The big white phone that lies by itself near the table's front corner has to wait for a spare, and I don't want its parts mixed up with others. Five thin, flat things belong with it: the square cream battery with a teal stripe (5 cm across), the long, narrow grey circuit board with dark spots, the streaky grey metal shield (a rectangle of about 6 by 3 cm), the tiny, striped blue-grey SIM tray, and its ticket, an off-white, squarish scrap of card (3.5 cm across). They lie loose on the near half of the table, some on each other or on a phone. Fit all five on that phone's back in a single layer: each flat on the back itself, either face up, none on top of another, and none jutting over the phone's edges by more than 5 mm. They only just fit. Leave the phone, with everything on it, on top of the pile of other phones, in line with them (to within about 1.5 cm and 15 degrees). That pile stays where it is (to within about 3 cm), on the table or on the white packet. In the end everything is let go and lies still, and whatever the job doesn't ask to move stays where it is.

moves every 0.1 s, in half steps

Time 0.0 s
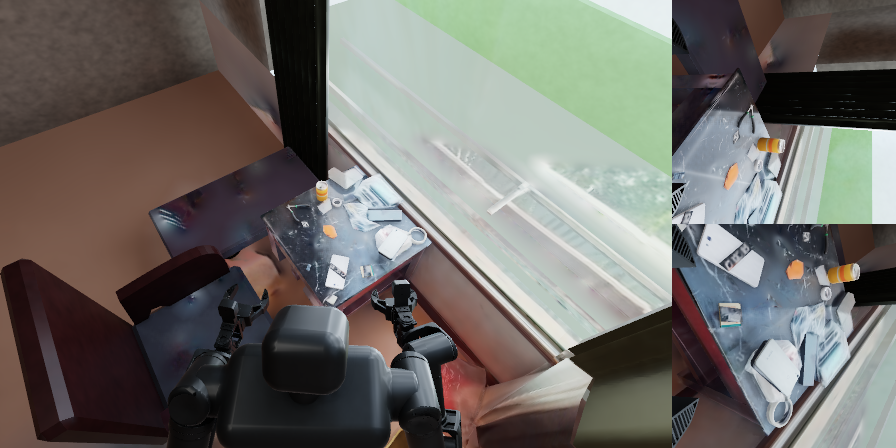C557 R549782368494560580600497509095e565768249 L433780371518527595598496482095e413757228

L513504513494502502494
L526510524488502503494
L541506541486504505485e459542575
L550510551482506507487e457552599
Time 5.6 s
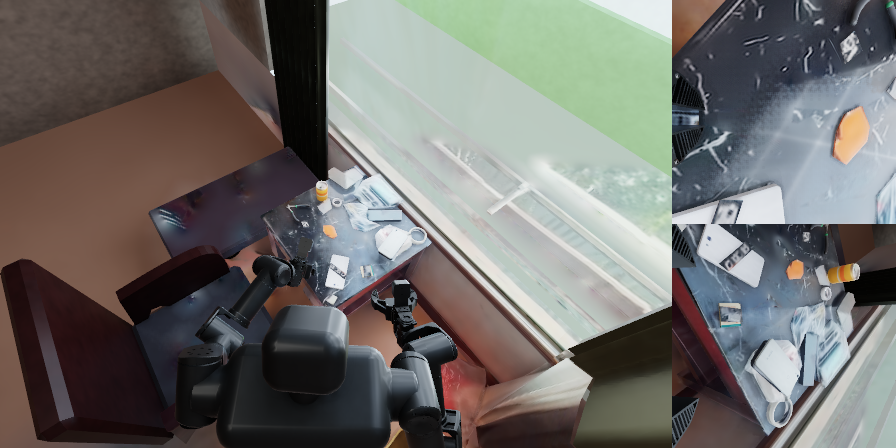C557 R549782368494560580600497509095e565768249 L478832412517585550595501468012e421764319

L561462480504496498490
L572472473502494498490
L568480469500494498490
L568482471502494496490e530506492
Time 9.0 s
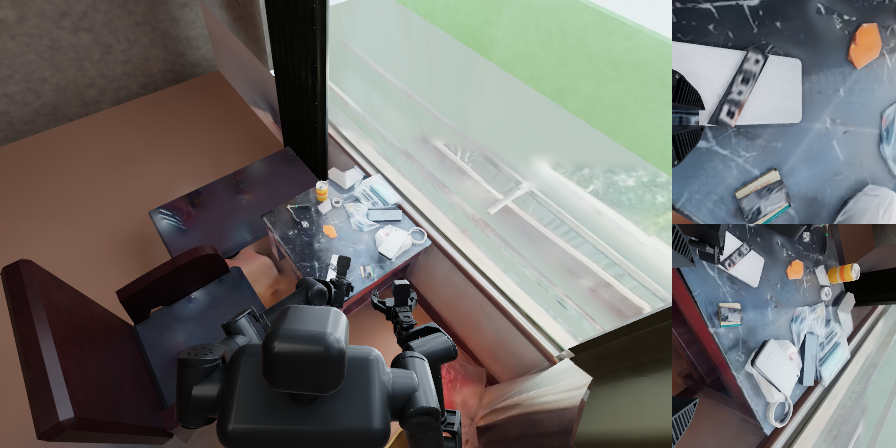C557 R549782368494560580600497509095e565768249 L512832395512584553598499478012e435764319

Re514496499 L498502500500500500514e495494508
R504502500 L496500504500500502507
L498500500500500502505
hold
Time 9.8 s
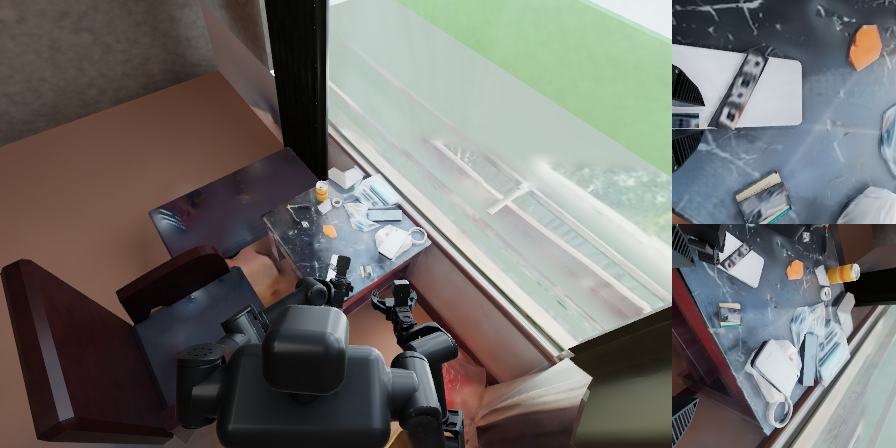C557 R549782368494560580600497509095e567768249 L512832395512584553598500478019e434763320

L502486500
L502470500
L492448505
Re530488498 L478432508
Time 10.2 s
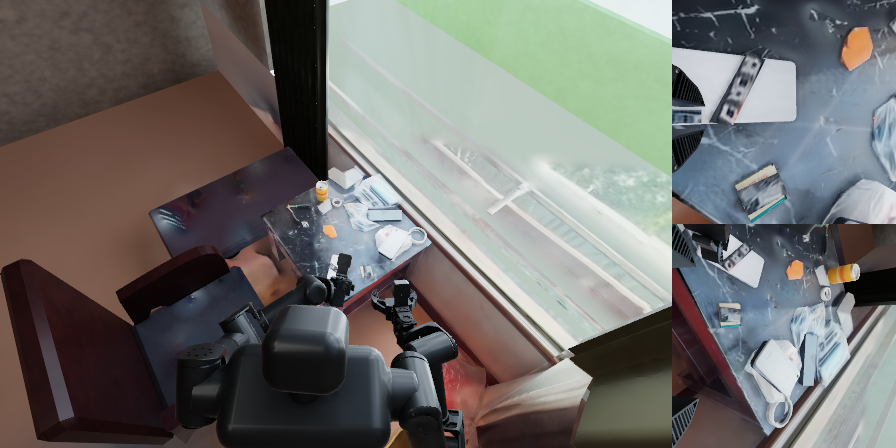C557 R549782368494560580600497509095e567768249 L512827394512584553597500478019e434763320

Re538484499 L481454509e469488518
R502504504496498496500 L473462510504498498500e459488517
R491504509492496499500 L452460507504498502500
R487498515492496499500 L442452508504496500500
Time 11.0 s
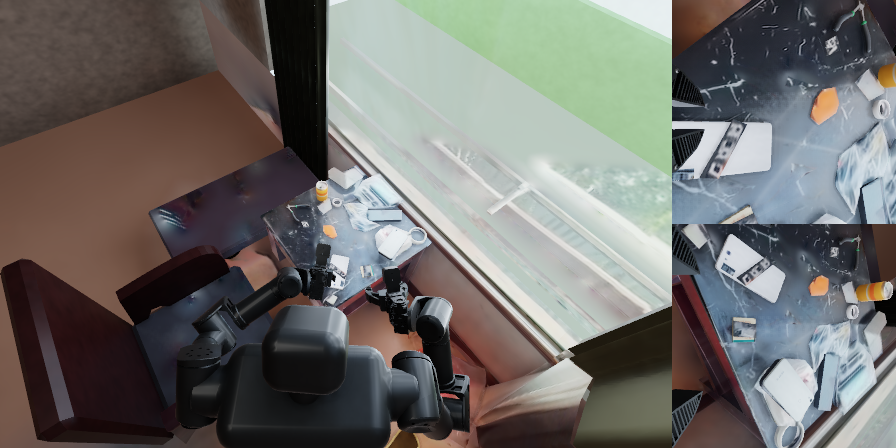C557 R543784373490573568598496519087e576768274 L492809397510582557598500483019e414761321

R480510529477488492493e579450599 L426476507504496500500e437490490
R480512527477488492495e589432592 L425476511506494500500
R484514525477488490491 L426480509504494498500
R480516525477488490493 L428484507504494498500
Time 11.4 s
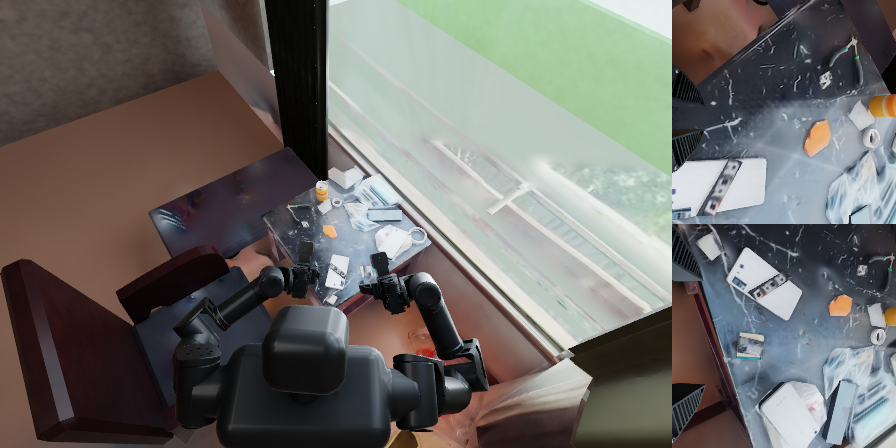C557 R536787379487582555595494531079e588758293 L477805398508580559599500486019e402759318

R484514529479490489495e532438588 L424486509506494500500
R482518529479488491490e522436585 L426492507504496500500
R484520531479488489492 L424494507504494500500
R482522531479488489494 L424494507504494500500
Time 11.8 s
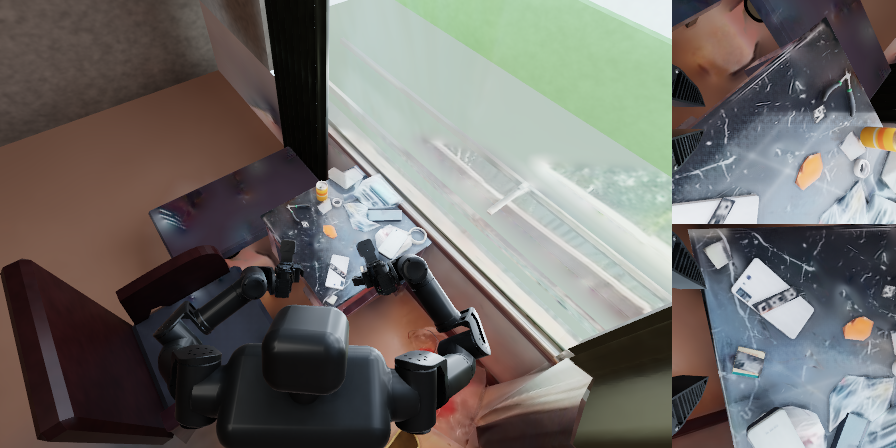C557 R529791385487590542590493543069e588748311 L463803400506578562599500490019e392756314

R477526538483486491488 L434506507504496500500
R473530542485484491490e467460574 L440514506
R473530538485484493492e469458566 L452518503502496500500
R481530541490486495488 L470510504e489502483
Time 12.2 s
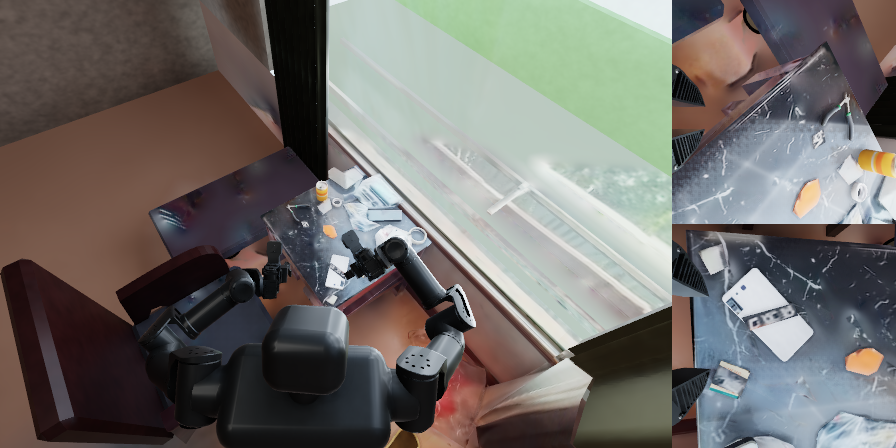C557 R521798393486594531582493557058e579743325 L452806401505577564600500492019e385754309

R475538540492486499490 L490504499
R471538540494484500492
R486522525498490500500
R486526525500492502491e509462519
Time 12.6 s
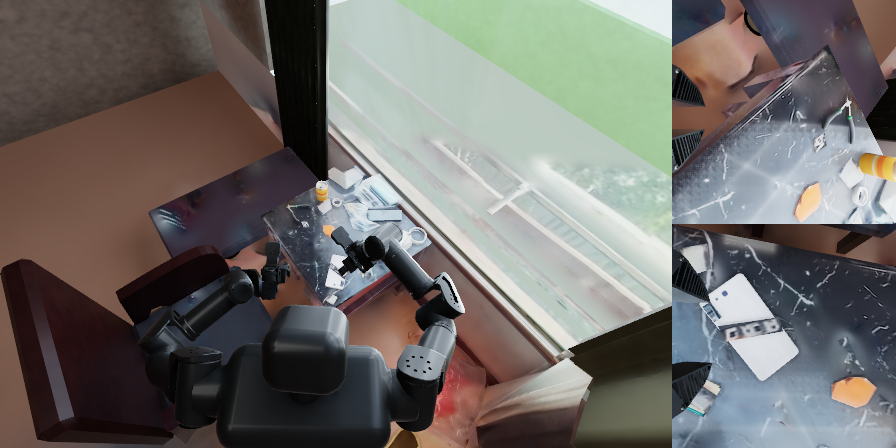C557 R515804398483595526575495566049e573740331 L452806401505577564600500493019e385755308

R482544531500490504492e508456524
R485554537500486502493
R496538522500494502500
R495540518500498502493
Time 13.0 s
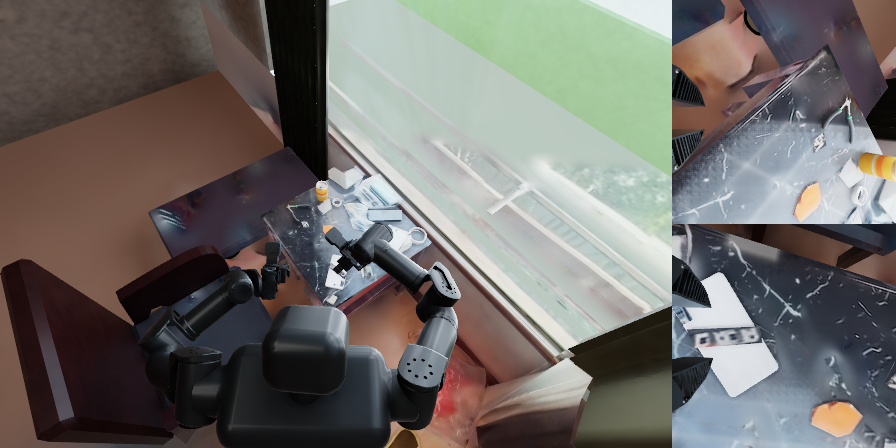C557 R509813403478594524567497574041e572734336 L452806401505577564600500493019e385755308

R494550525500496506494
R493554519498496506495
R503544518500500504500
R505524514
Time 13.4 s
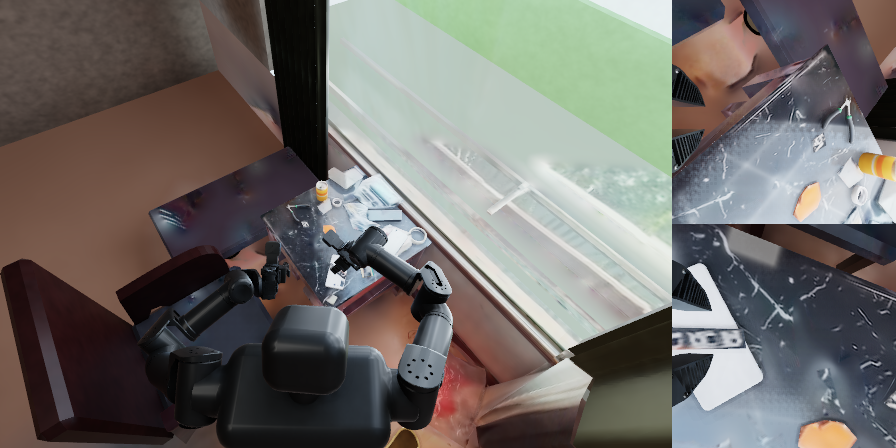C557 R505822407473594522563499578036e567734337 L452806401505577564600500493019e385755308

R509522509500504502500
R509524509
R513526507
R513522507500506502500
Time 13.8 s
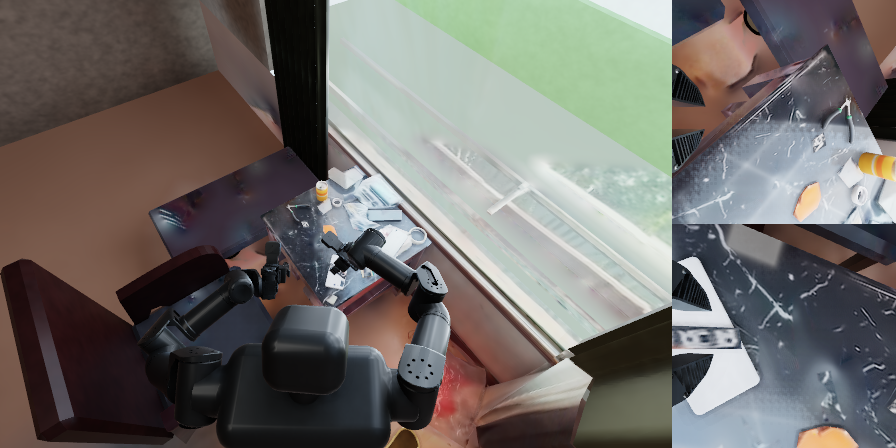C557 R504826408473594522561499579035e565735337 L452806401505577564600500493019e385755308

R512520505500506502500
R510518505500506502500
R510518505500506502500
R512518505500506502500
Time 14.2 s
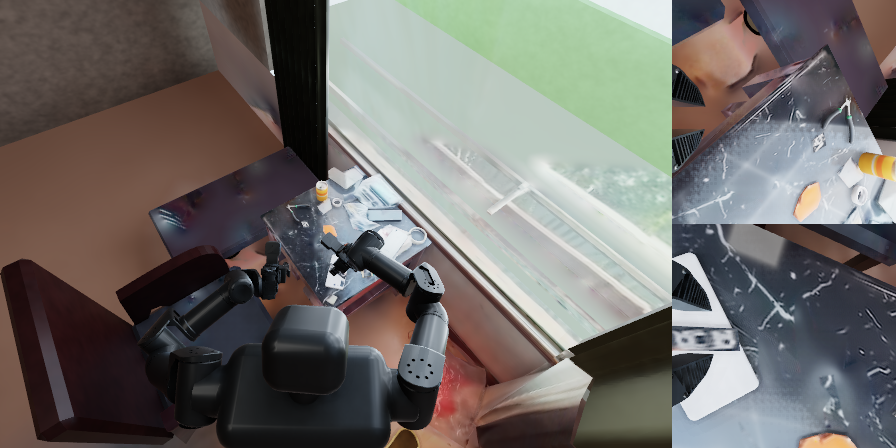C557 R504829408473594522560499580035e564736337 L452806401505577564600500493019e385755308

R512516505500508504500
R512510505500508504500
R514506505500508502500
R515502507500508502500
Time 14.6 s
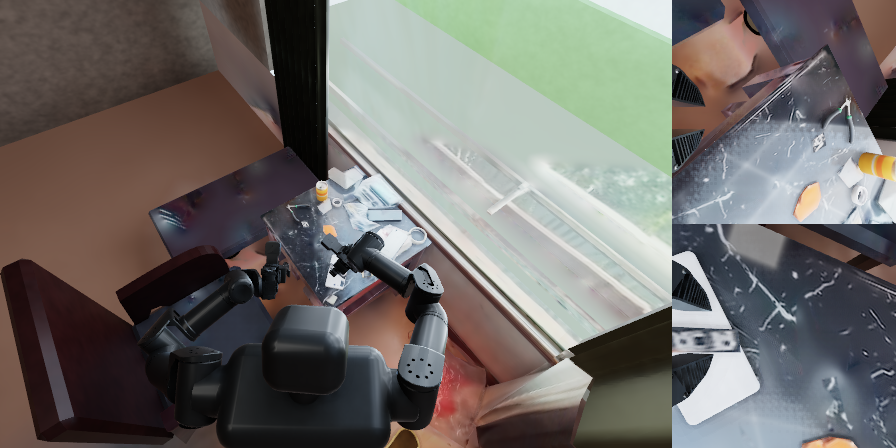C557 R504830408472594521561500580035e564737337 L452806401505577564600500493019e385755308

R513502507500508502500
R513502507502508502500
R513500507502506502500
R510500503
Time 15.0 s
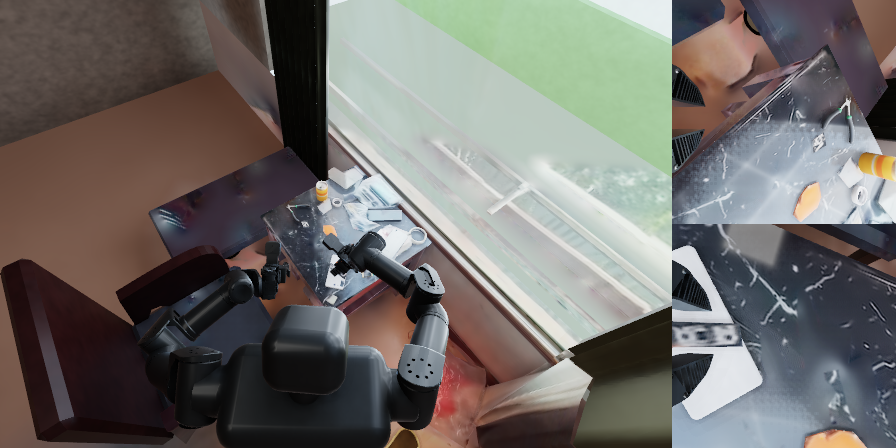C557 R505831409472593522562500578035e564737337 L452806401505577564600500493019e385755308

R504502502
R504500502
hold
hold
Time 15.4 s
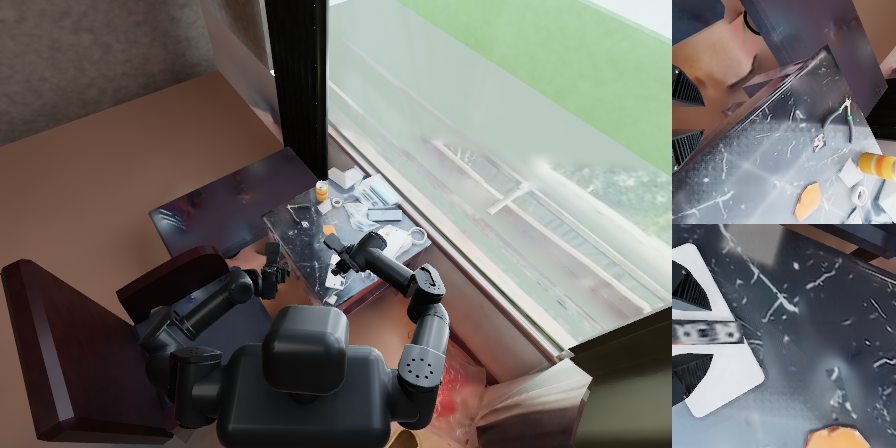C557 R505831409472593523563500578035e565737337 L452806401505577564600500493019e385755308

hold
hold
R500512500
R502524500
R504522498
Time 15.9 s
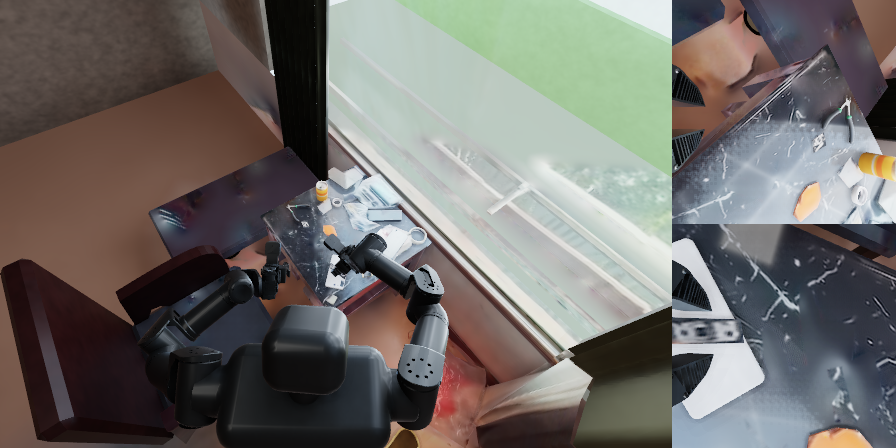C557 R506833409472593523563500578035e564738337 L452806401505577564600500493019e385755308

R502510496
R500500500500502500475
R498500500500500500475
R498500498498500500481
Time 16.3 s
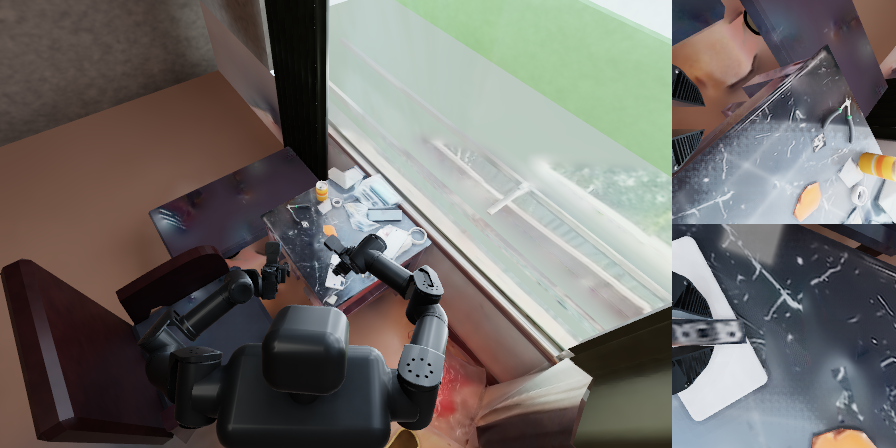C557 R506833409472593523563500578022e564738336 L452806401505577564600500493019e385755308

R500502498498500500489
R500502500500500500489
R502500500500500500489
R500488500
R500474500
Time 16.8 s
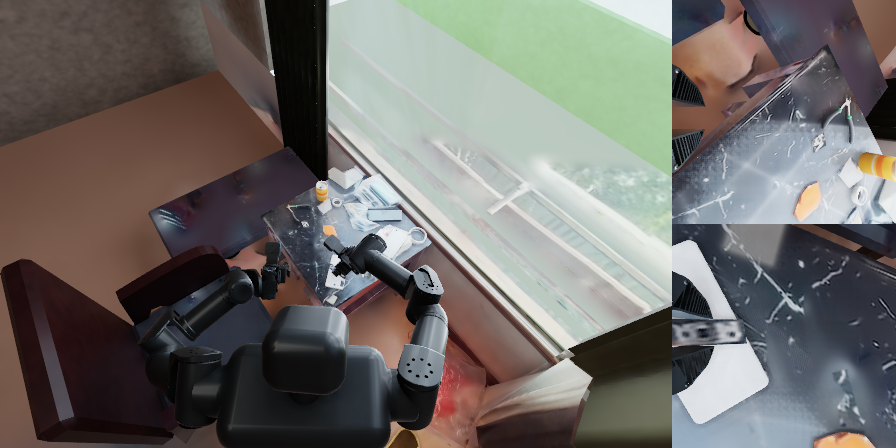C557 R506833408472593522563500578022e564738337 L452806401505577564600500493019e385755308

R498474506500510500490
R497482512502522500490
R493492511500530502490
R490496507498534502490
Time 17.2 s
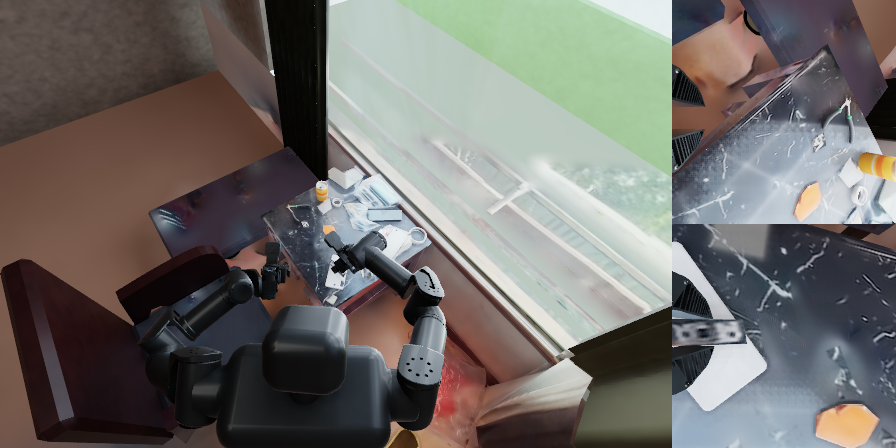C557 R506830410477593527575499566022e562739336 L452806401505577564600500493019e385755308

R493496511500536502490
R491496511500536502490
R495498508498538502490
R493498509498538504490
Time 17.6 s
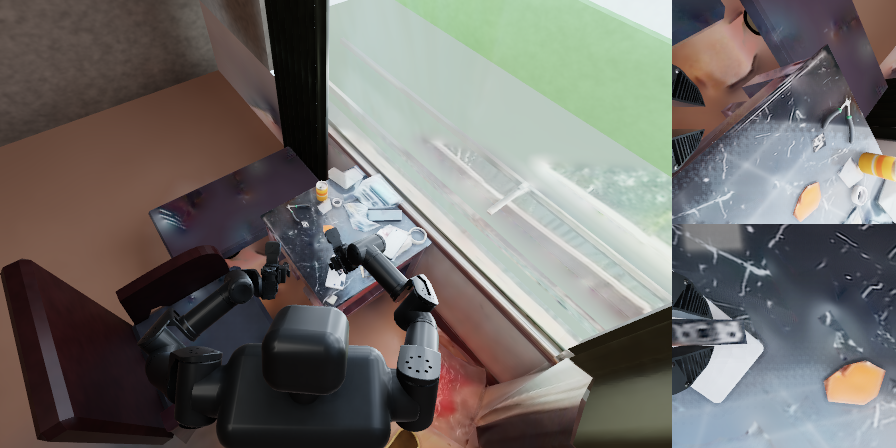C557 R505829413485593533590499544022e557744334 L452806401505577564600500493019e385755308

R493500509498536502490
R493500511500536502490
R491498511500538504490
R495500508498538502490
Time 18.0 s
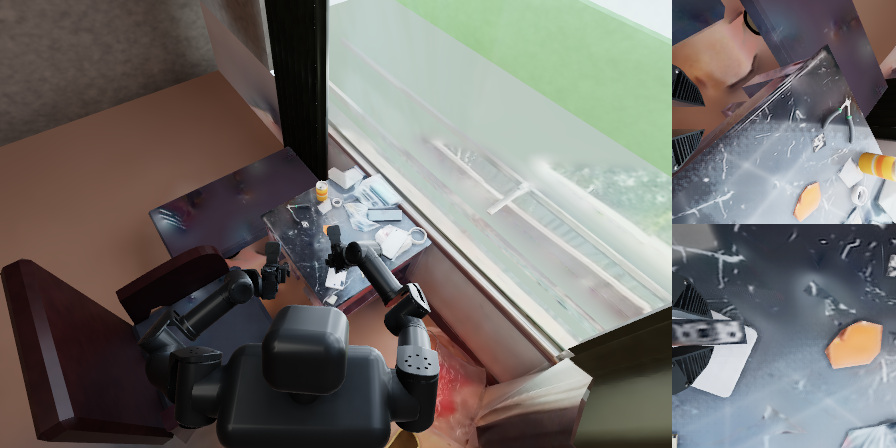C557 R504828415494593536598499519022e551749332 L452806401505577564600500493019e385755308

R493502509498536502490
R491502511500536502490
R495504508500538502490
R492504507500536504490
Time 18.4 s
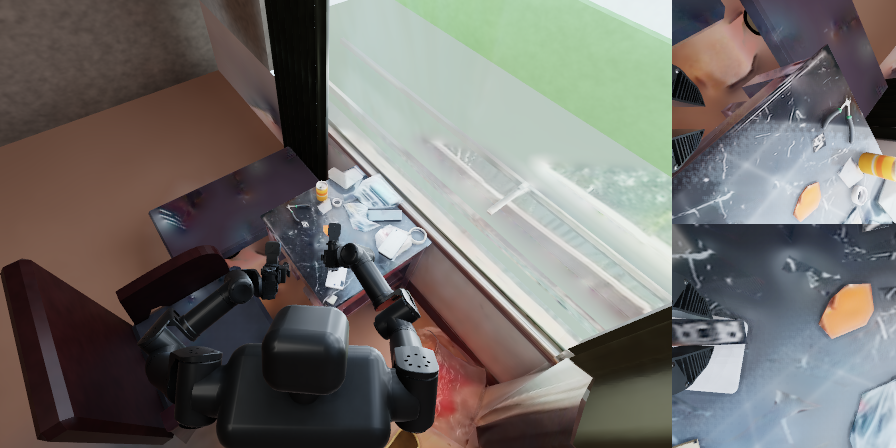C557 R503828417503593537600499493022e545751330 L452806401505577564600500493019e385755308

R494508504498526502490e488498503
R496512502498516502490e497492508
R507510508502512498490
R506506504500508498490
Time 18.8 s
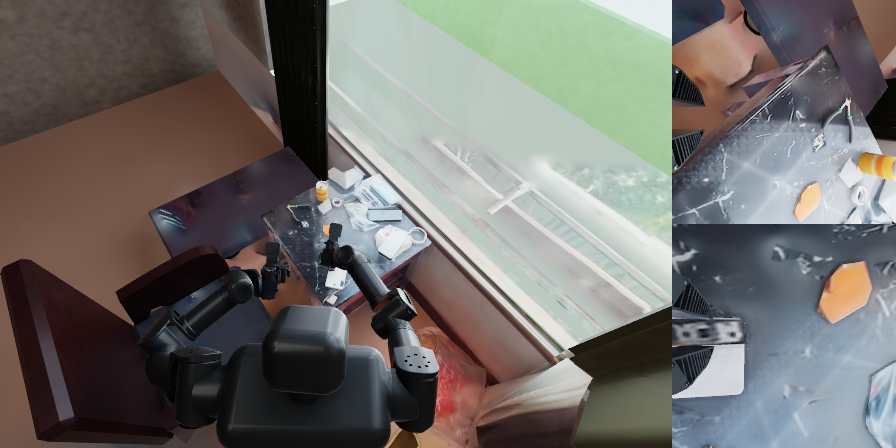C557 R503831418507593535598500481022e543751331 L452806401505577564600500493019e385755308

hold
hold
hold
hold
R500508502
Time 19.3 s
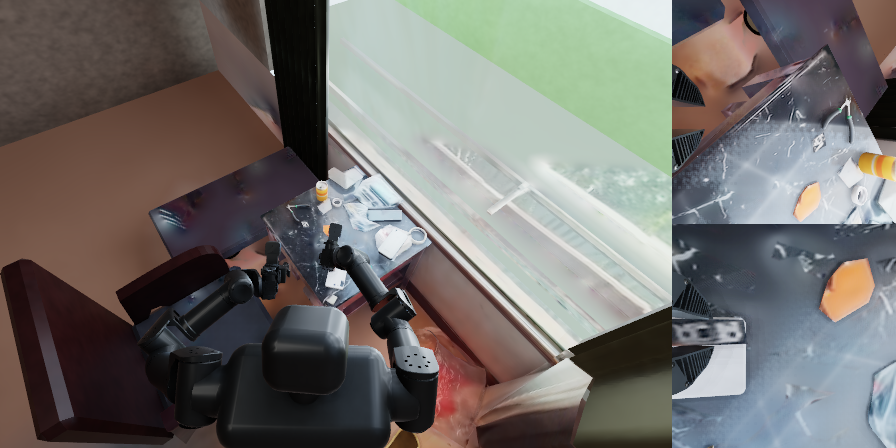C557 R502831417507593535598500481022e542751331 L452806401505577564600500493019e385755308

R498518500500502500490
R500514498
R498504498
R500500500502500500514
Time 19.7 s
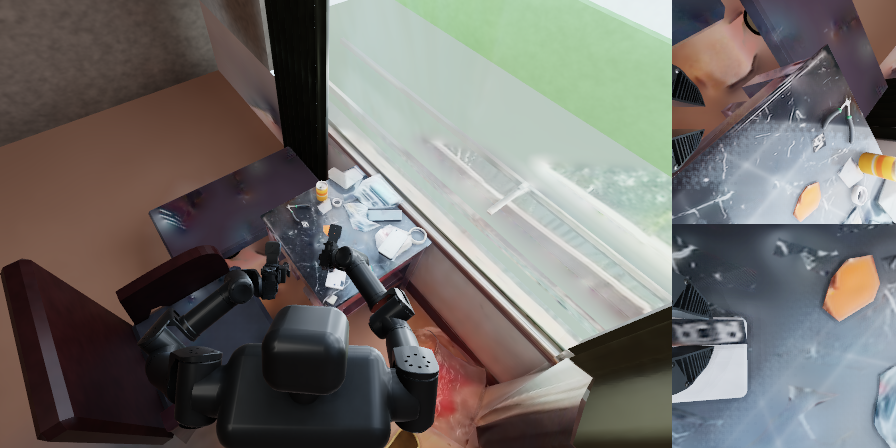C557 R502833417507593535598500480023e541751331 L452806401505577564600500493019e385755308

R500500500502500500508
R502502498500500500505
R502504498
hold
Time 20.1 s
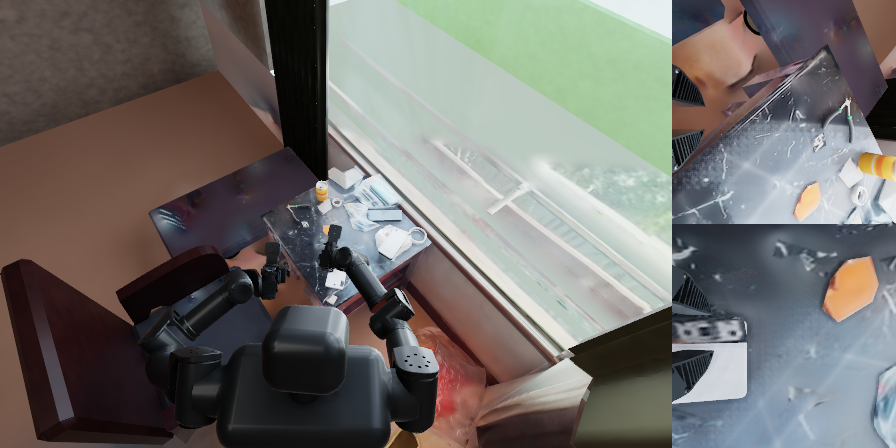C557 R502833417507593535598500480030e541751331 L452806401505577564600500493019e385755308

hold
R500486500
R500470500
R526464496500494502500
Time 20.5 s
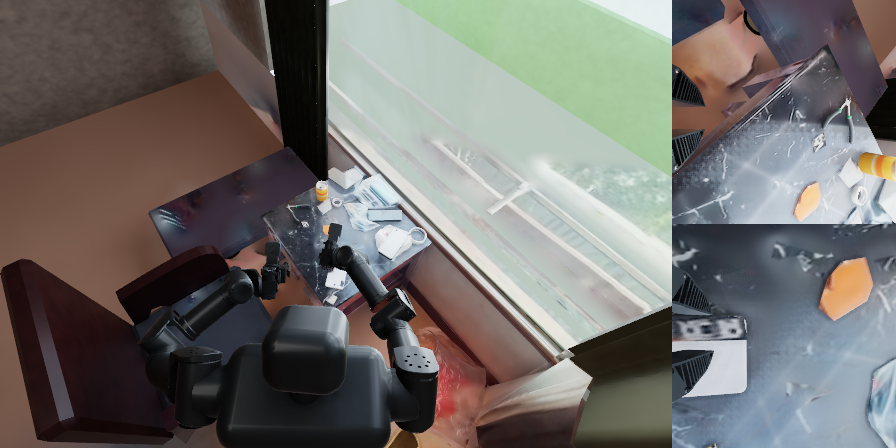C557 R503829417507593535598500481030e543751330 L452806401505577564600500493019e385755308

R552468492498488502500e574494499
R546482495498492500500e558490504
R546490497500488496506
R549494489498482500506
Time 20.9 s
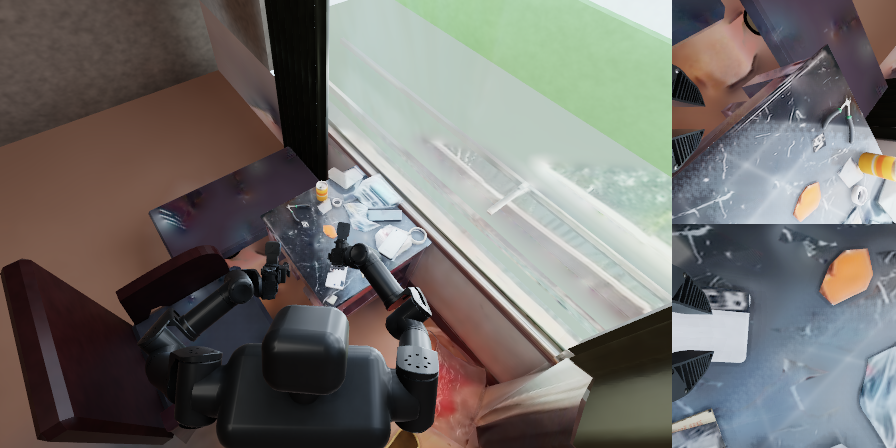C557 R510826415504594534599500488030e553750330 L452806401505577564600500493019e385755308

R578496491498484500505
R548496495500490500500
R544500493498490500505
R545506489498486500505
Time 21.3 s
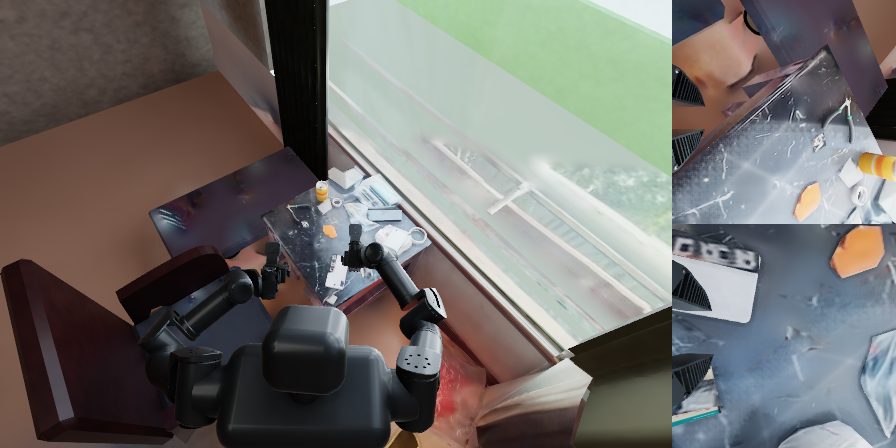C557 R524827413500595533600500498037e564749329 L452806401505577564600500493019e385755308

R562506492498488498500
R544502493498490500500
R526500498500494500500
R520506499500494500500
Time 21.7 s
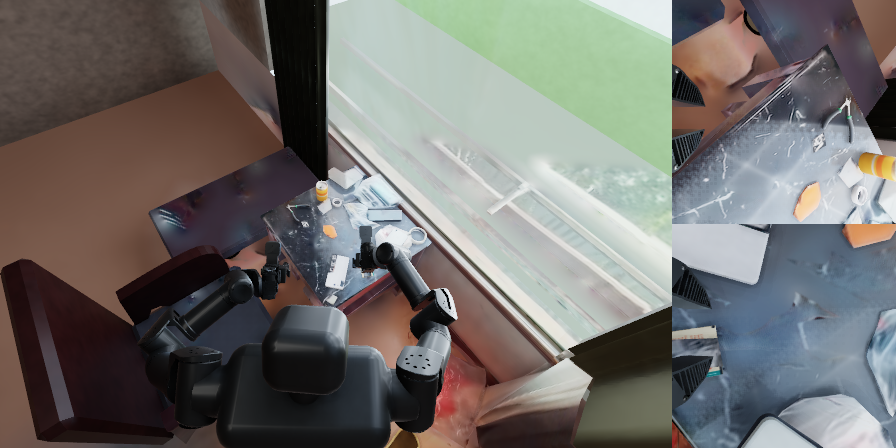C557 R532828412499595532600500504039e570747327 L452806401505577564600500493019e385755308

R514510497
R520510499500496498500
R514508499
R512506499500498500500
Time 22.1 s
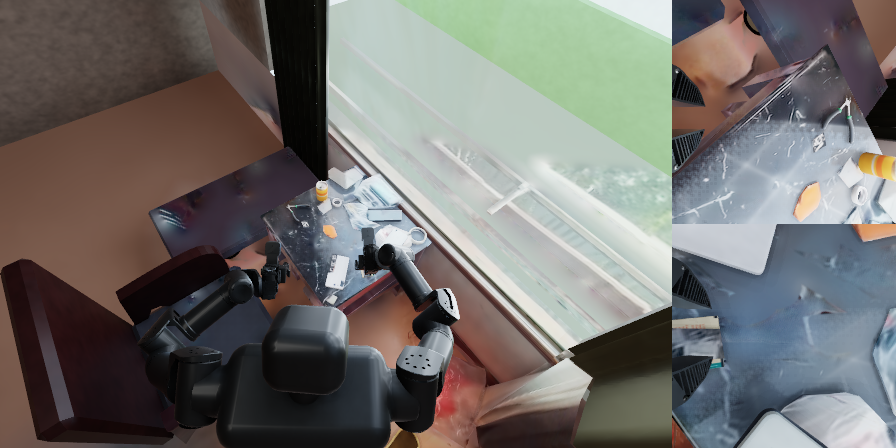C557 R535830411498595531600500506039e572746327 L452806401505577564600500493019e385755308

R512506499
R514508499500498500500
R510508499498496500500
R508506499
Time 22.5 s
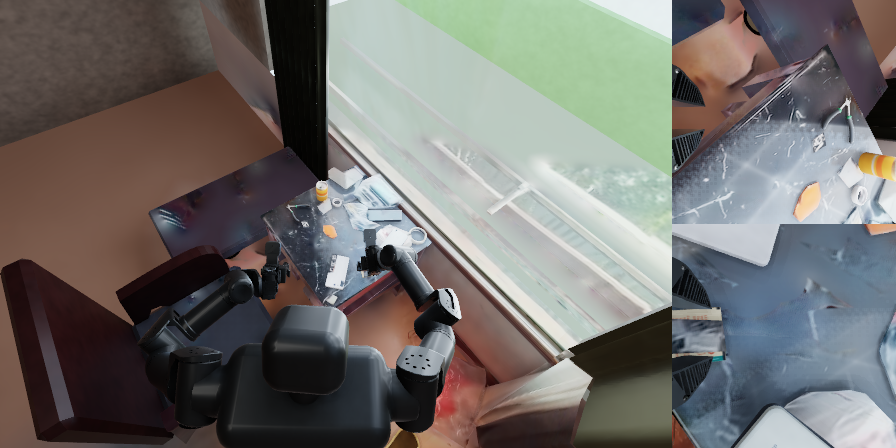C557 R537832411497595531600500508039e573746327 L452806401505577564600500493019e385755308

R504500502
hold
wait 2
R502512500
R504526498
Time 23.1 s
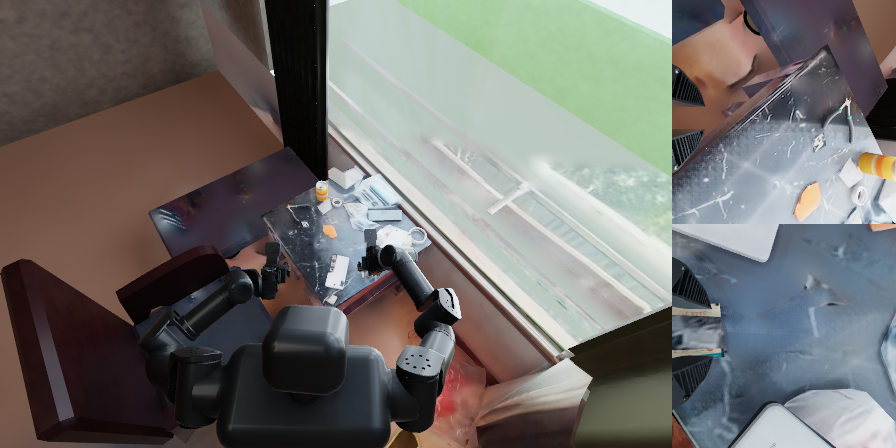C557 R538833411497595531600500509039e573746327 L452806401505577564600500493019e385755308

R502520498
R498508496
R496500500500500500478
R496500500500500500478
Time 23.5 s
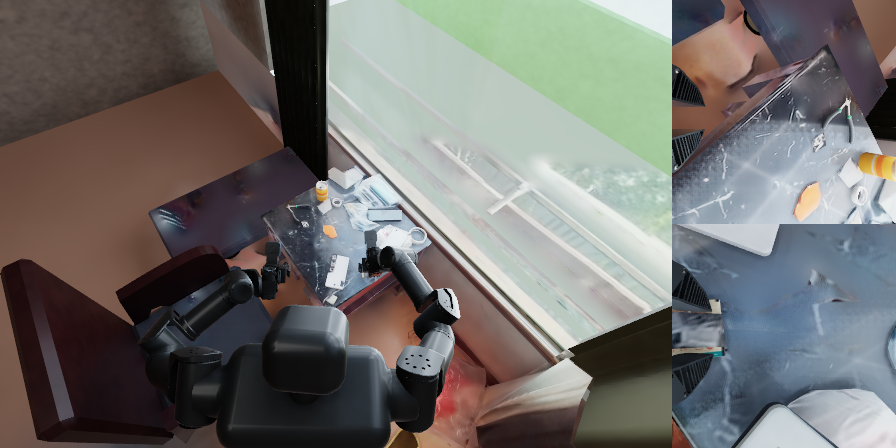C557 R538835410498595531600500509032e572746327 L452806401505577564600500493019e385755308

R496500500500500500483
R498500500500500500489
R500500500500500500489
R500500500500500500489
R500488500
R500474500
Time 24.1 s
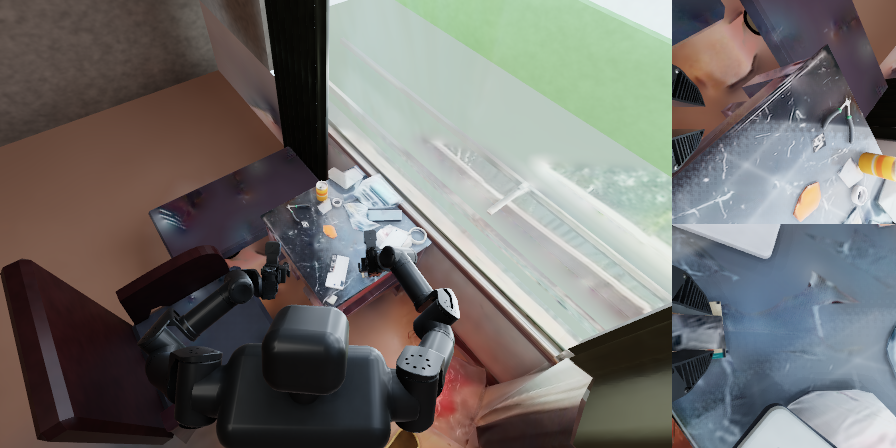C557 R538834410498595530600500509030e571746327 L452806401505577564600500493019e385755308

R481468509502506502490
R463468517502514502490
R439478522500520502490
R436486527500524502490
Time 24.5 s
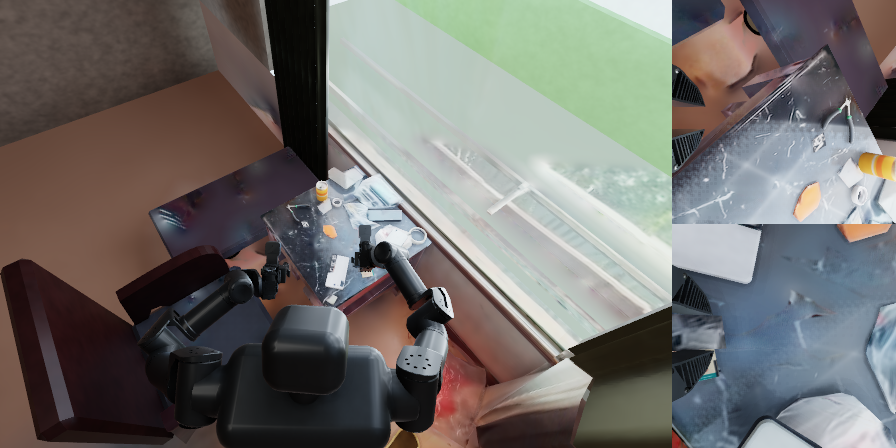C557 R532829413501595531600499500030e568747329 L452806401505577564600500493019e385755308

R447492522500518502490
R457494521500516500490
R463498519500516500490
R459498517500512502490
